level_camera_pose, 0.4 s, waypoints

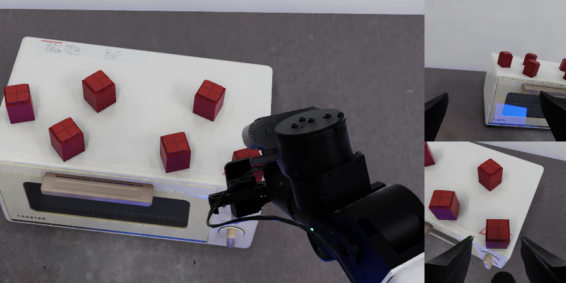R 112 640 400, -24 68 69, 94 0 33, 49. L -284 648 230, 18 4 98, 97 -20 -17, 93. Camera 921, 7 83 56, 100 -9 0
R528660350476568569594500533049 L429662308518504598597480483093

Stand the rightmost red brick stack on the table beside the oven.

R526674357476568569594500533048
